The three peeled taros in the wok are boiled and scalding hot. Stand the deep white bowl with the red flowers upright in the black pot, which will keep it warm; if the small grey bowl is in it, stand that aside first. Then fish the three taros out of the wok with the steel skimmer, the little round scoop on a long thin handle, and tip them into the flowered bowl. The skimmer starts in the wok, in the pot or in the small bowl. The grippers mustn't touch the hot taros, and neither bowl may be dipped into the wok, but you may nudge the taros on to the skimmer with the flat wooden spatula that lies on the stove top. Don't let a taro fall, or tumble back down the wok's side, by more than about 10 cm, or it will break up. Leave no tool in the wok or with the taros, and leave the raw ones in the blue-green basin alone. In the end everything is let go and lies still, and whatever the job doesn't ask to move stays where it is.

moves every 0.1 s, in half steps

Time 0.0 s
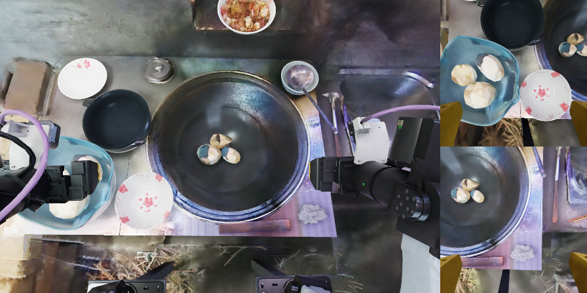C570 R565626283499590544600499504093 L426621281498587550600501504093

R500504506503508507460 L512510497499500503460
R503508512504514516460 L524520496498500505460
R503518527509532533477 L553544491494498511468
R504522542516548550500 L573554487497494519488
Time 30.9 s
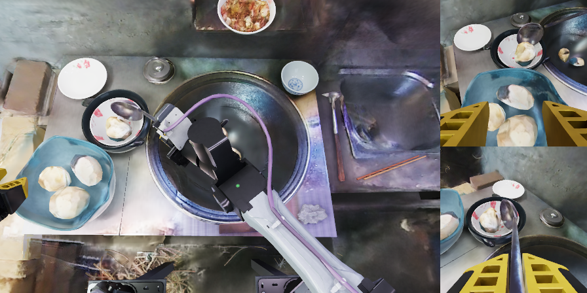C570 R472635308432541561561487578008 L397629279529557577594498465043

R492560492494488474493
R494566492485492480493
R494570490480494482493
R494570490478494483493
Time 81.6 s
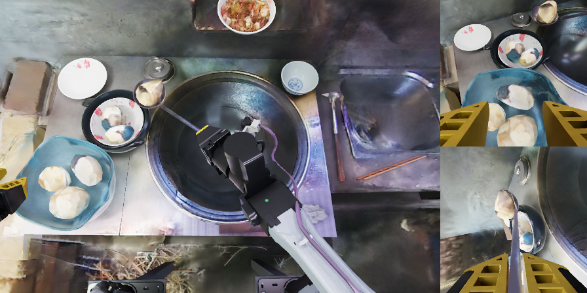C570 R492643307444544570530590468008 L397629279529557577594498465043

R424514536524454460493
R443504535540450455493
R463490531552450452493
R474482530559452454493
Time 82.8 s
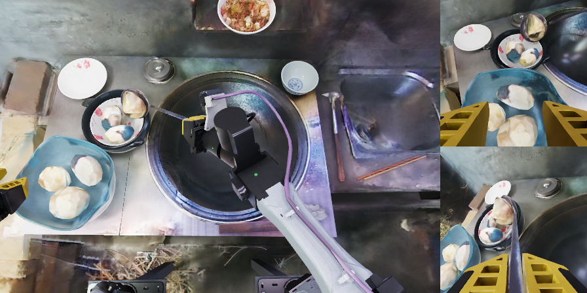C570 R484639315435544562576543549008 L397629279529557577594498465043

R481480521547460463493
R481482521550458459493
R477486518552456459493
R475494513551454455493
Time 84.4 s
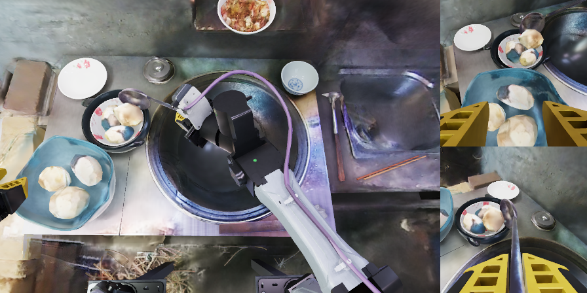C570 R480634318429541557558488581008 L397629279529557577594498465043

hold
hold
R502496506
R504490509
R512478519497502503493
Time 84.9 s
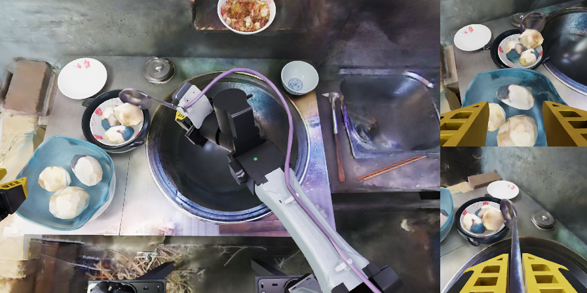C570 R480633318429542557558488581008 L397629279529557577594498465043

R520466526496504506493
R549460523486520519493
R572458516477532533493
R606462499461552553493
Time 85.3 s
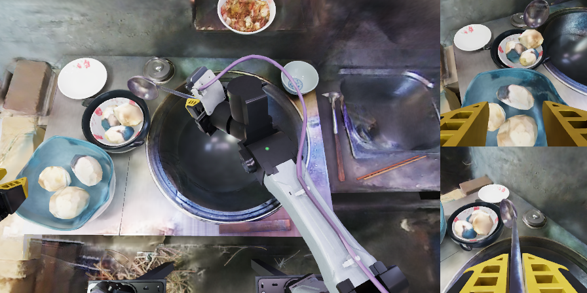C570 R489630324433541561567499574008 L397629279529557577594498465043

R632454484452568568493
R650446474452582577493
R656442480453592580493
R664460483451598581493
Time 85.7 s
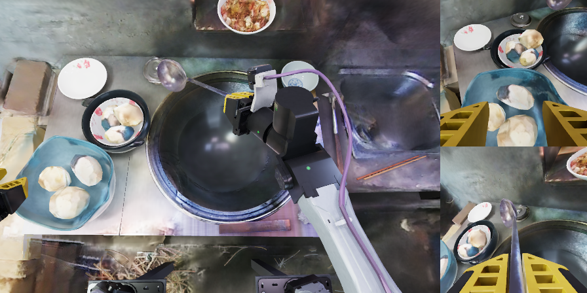C570 R511623322446537576583538540008 L397629279529557577594498465043

R670482485446602579493
R672502487444602578493
R672510487443600576493
R666506493452598572493
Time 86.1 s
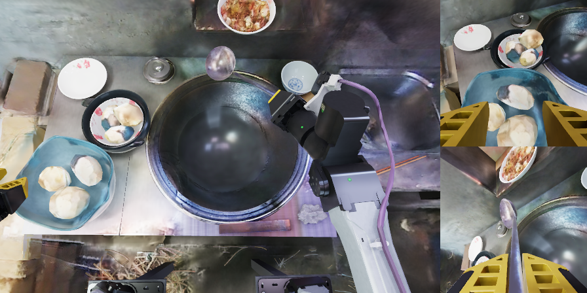C570 R538623321472546584570570485008 L397629279529557577594498465043

R659490503463596567493
R650486515474592563493
R646502528477588559493
R636526530475582554493
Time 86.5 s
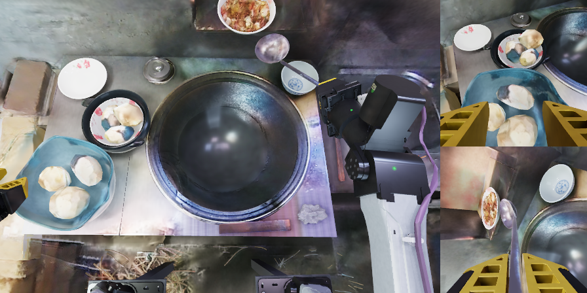C570 R562620325495552585532582452008 L397629279529557577594498465043

R626540526475576549493
R589554517479558537493
R561564511482544525493
R531576507486528514493
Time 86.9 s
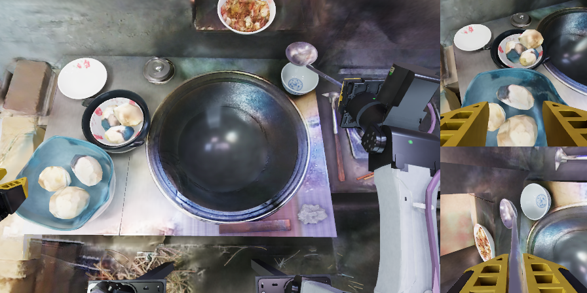C570 R575626329506561579505579439008 L397629279529557577594498465043

R516582508488518507493
R513574505490514502493
R513564510494512500493
R514536512499512498493
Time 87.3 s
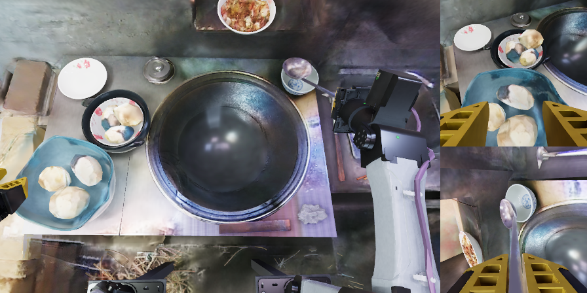C570 R575637328506568573500573432008 L397629279529557577594498465043

R511518511505510496493
R511510511505510496493
R510510509505510496493
R510512504503510497493
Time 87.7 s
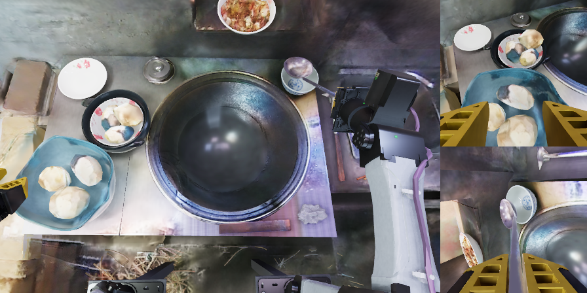C570 R576638329508567574499574433008 L397629279529557577594498465043

R510512504503508497493
R510510502501508497493
R505504502
hold
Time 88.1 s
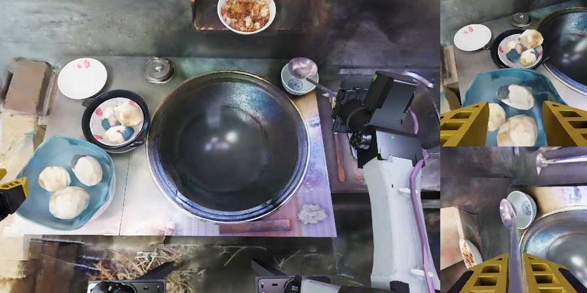C570 R578639330511567574497574433008 L397629279529557577594498465043

hold
R496502500
R496502500
R496502500
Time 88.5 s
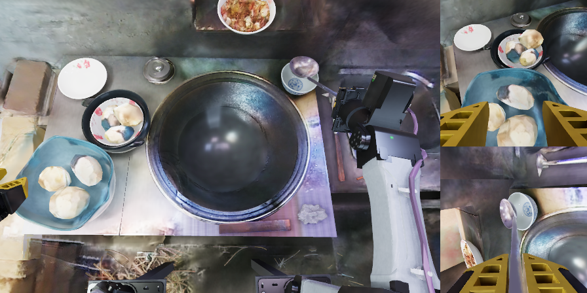C570 R578639330512566574497575434008 L397629279529557577594498465043

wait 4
R499506498
R499512498
R500524500500498500493
R498532501
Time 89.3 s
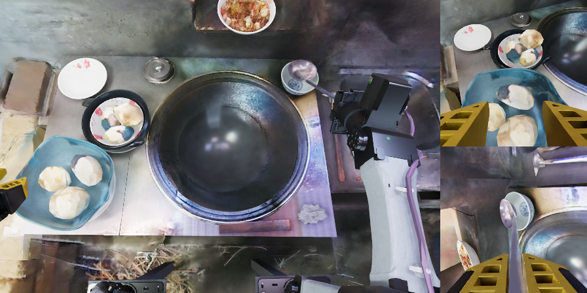C570 R578641329512567573497574433008 L397629279529557577594498465043

R501536502503496497493
R502536504505496496493
R500530506507496495493
R502522510508494494493
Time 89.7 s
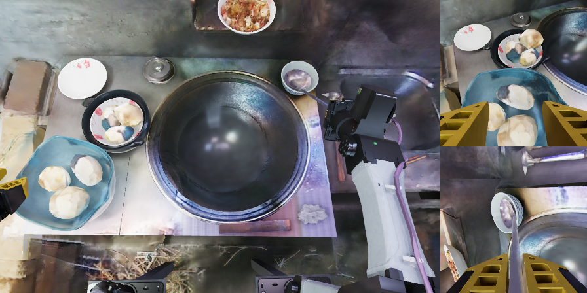C570 R577651328511569572497572431008 L397629279529557577594498465043

R502510510508494494493
R502506510508494494493
R503500507507496495493
R502496506505496496493
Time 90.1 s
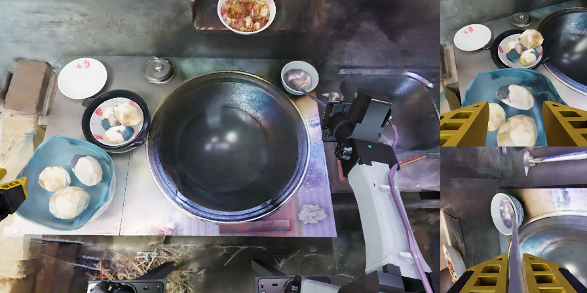C570 R578654329512567573498574433008 L397629279529557577594498465043

R502494504503496497493
R502494504503496497493
R502492504503496497493
R502492504503496497493
R502494504
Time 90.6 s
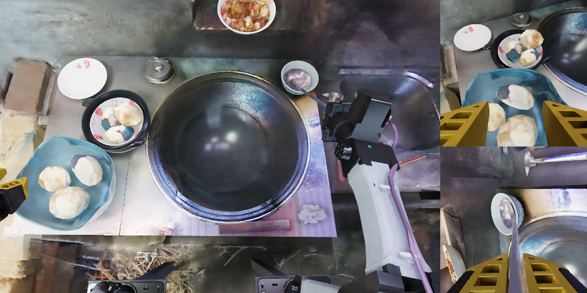C570 R578654329512567573499574433008 L397629279529557577594498465043

R502494504
R501494502
R501496502
hold
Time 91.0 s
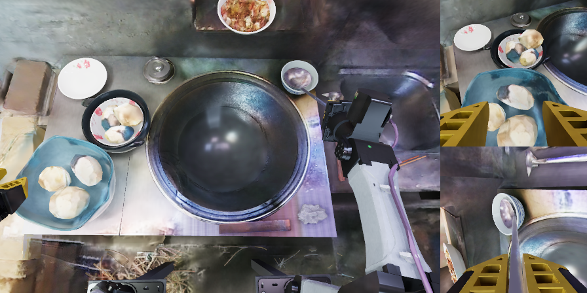C570 R578653330512566574501574433008 L397629279529557577594498465043

hold
R500498500500500500540
R500498500500500500540
R498502496498500501530
R498512490493500503505
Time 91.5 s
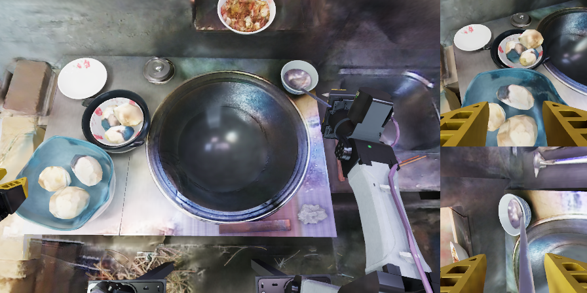C570 R578651331512563577501577436049 L397629279529557577594498465043

R497514488493500503500
R497514488492500501500
R495512489492500501500
R497512488493500503500
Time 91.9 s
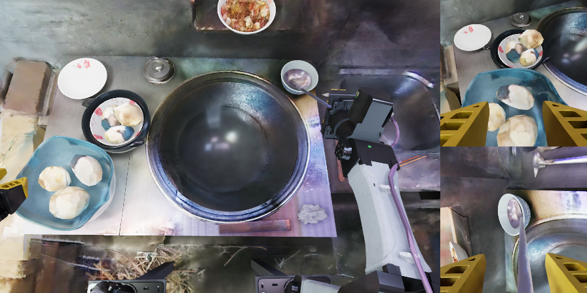C570 R578652331512564576501577436050 L397629279529557577594498465043

R500512489494500502500
R499508492
R497504493
R498500490
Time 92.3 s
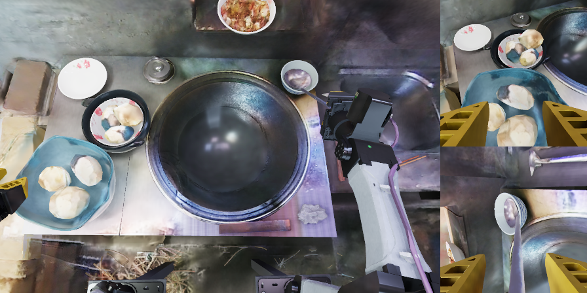C570 R578653330512565575501575434050 L397629279529557577594498465043

R497490477
R495480463
R492464445
R492454434
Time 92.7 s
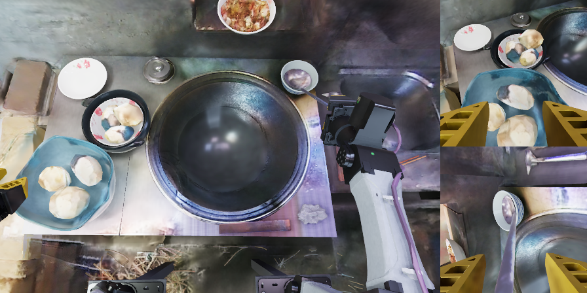C570 R576649325511565575501575434050 L397629279529557577594498465043

R492452430
R494458429
R496454432
R495448437494502500500
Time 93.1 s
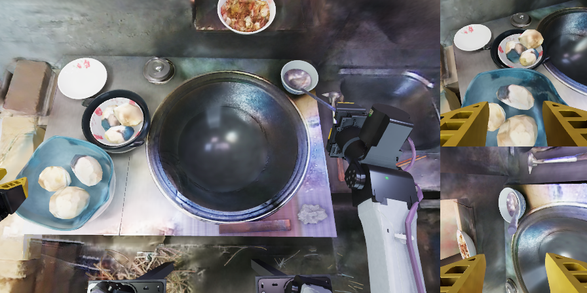C570 R575640315511564576501576435050 L397629279529557577594498465043

R495434446494500500500
R497412458
R499416468
R499434472
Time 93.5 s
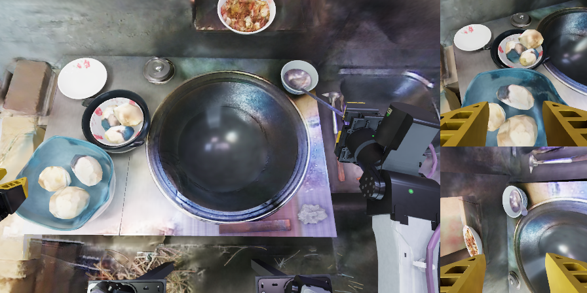C570 R574629309511565575501576435050 L397629279529557577594498465043

R500466478
R504482488
R504486494
R506482498
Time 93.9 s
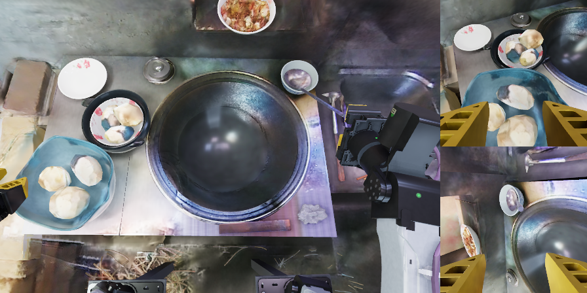C570 R573628307510567573500573432050 L397629279529557577594498465043

R504480500
R505478502506500498500
R505480502506500498500
R504486500
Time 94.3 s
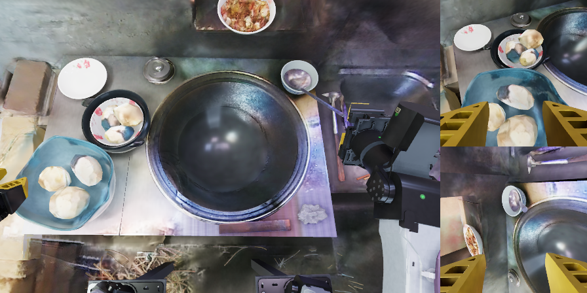C570 R574626307511566574500575433050 L397629279529557577594498465043

R502494499
hold
hold
hold
hold
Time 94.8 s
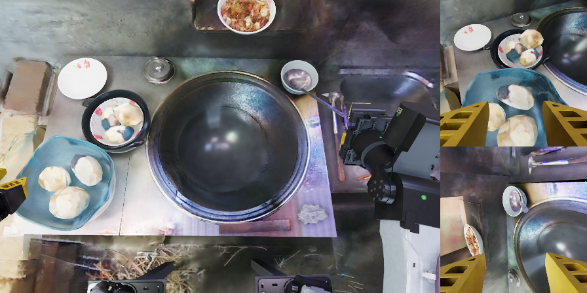C570 R574626307511566574501575434050 L397629279529557577594498465043

hold
hold
hold
hold
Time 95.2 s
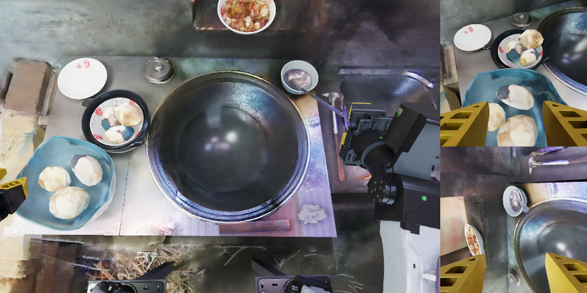C570 R574626307511566574501575434050 L397629279529557577594498465043

hold
hold
hold
hold
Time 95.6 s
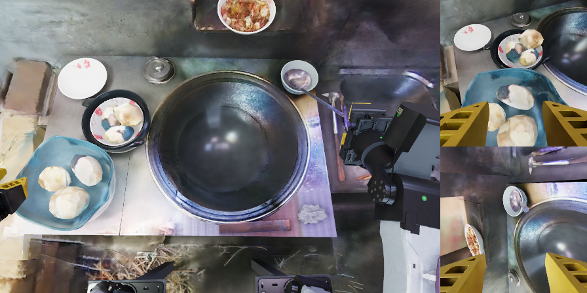C570 R574626307511566574501575434050 L397629279529557577594498465043

done
